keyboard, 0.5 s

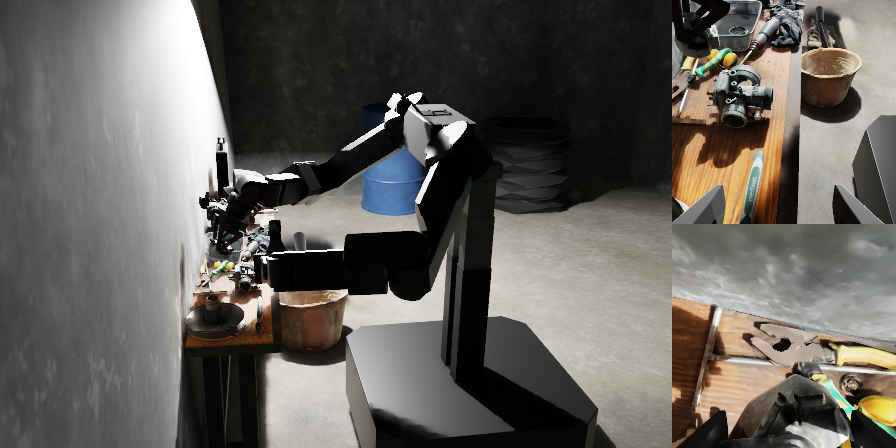R -315 684 1724, -50 85 -18, -33 1 95, 56. L -145 647 1487, -17 35 92, 98 0 18, 51. Base. Camera 796, 0 34 94, 100 0 0

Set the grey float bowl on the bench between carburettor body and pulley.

R> d10 f2 s74 q9 x40
